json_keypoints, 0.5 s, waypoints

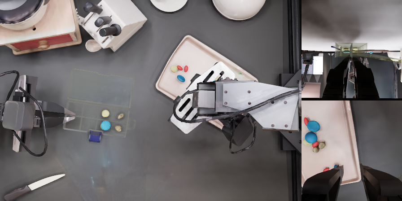R 33 -138 55, 0 0 -100, -75 66 0, 27. L -4 114 36, -9 -90 -44, 100 -10 0, 0. Camera -2 19 702, 4 -12 -99, -1 -99 12
{"right": {"points": [33.0, -137.9, 175.3, 51.0, -153.1, 55.3, 15.7, -122.0, 55.3]}, "left": {"points": [6.3, 221.1, 88.7, 5.8, 112.7, 36.4, -14.6, 114.7, 36.5]}}

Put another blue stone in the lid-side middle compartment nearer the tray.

{"right": {"points": [73.9, -140.4, 150.3, 89.1, -154.4, 30.4, 57.1, -129.3, 30.3]}, "left": {"points": [7.2, 228.8, 83.2, 6.8, 122.5, 26.8, -13.1, 124.4, 26.9]}}
